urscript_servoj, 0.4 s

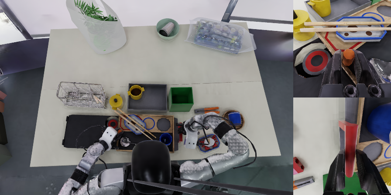R joints -88 -88 90 -13 -19 -51 37, 208 -149 76, 3 33 -94, 6 94 34, 15. L joints 22 61 3 -40 -44 21 -15, 222 133 63, 65 -57 -51, -66 -76 0, 17. Camera -26 20 1103, 37 -1 -93, -3 -100 0
servoj([-1.5309, -1.5306, 1.5635, -0.2341, -0.3374, -0.8867, 0.6506]) # right
rq_move(208) # right
servoj([0.3900, 1.0616, 0.0588, -0.7061, -0.7728, 0.3746, -0.2575]) # left
rq_move(203) # left

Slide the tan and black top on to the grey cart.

servoj([-1.5282, -1.5209, 1.5667, -0.2376, -0.3252, -0.8699, 0.6556]) # right
rq_move(255) # right
servoj([0.3308, 1.0585, -0.0218, -0.7371, -0.7552, 0.3943, -0.2495]) # left
rq_move(222) # left
